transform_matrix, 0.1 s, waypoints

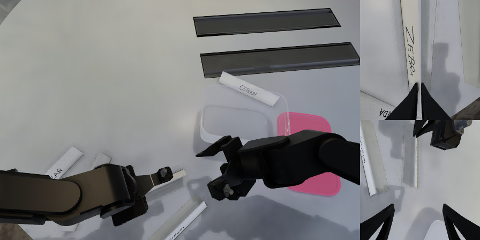R 333 -68 118, 3 66 -75, 86 37 35, 69. L 276 104 62, -7 -6 -100, -92 -39 9, 5. Camera 271 2 562, 39 -2 -92, -1 -100 2
right matrix: -0.510 0.860 0.030 0.333 0.658 0.368 0.657 -0.068 0.553 0.355 -0.754 0.118; gripper: 0.069
left matrix: 0.389 -0.919 -0.067 0.276 -0.921 -0.386 -0.061 0.104 0.030 0.086 -0.996 0.062; gripper: 0.005

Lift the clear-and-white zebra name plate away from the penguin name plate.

right matrix: -0.501 0.865 0.040 0.333 0.664 0.354 0.658 -0.068 0.555 0.356 -0.752 0.118; gripper: 0.070
left matrix: 0.413 -0.909 -0.057 0.292 -0.910 -0.410 -0.056 0.111 0.028 0.075 -0.997 0.056; gripper: 0.000
